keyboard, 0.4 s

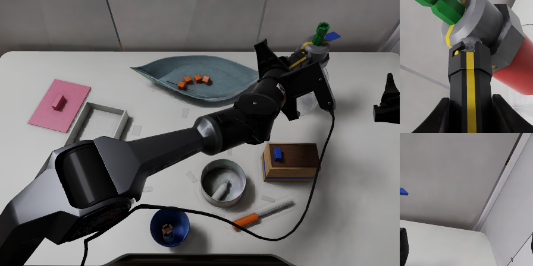R 364 404 322, 20 19 96, 93 -34 -12, 91. L 178 502 428, 42 41 81, 47 66 -58, 28. Camera 706, 0 88 48, 100 0 0

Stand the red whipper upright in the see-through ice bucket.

L> f25 s1 x10
